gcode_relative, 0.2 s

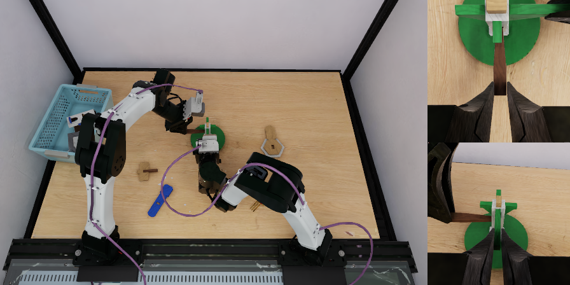R 354 13 103, 100 2 4, 2 -100 3, 7. L 408 92 80, 1 -63 -78, -100 -2 0, 15. Camera -152 0 963, 50 -1 -87, 0 -100 1

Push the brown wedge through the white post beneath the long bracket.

T1 G91 G1 X-0.1 Y0.0 Z-2.1 A-0.4 B0.2 C0.0 S0.0
T2 G91 G1 X1.1 Y-4.5 Z-1.1 A-1.5 B-1.0 C0.0 S0.0
